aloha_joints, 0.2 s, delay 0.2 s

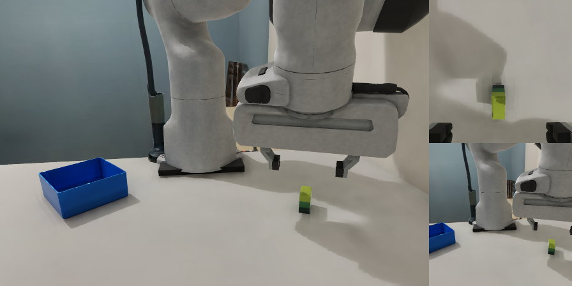R joints -52 -25 94 -167 67 135 47, 215 149 74, -29 12 -95, -40 -92 1, 78. Camera 601 -3 233, -95 5 -30, 6 100 -3
[-0.906, -0.428, 1.641, -2.907, 1.170, 2.351, 0.820, 1.00]

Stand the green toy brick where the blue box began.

[-0.918, -0.428, 1.652, -2.901, 1.171, 2.353, 0.819, 1.00]
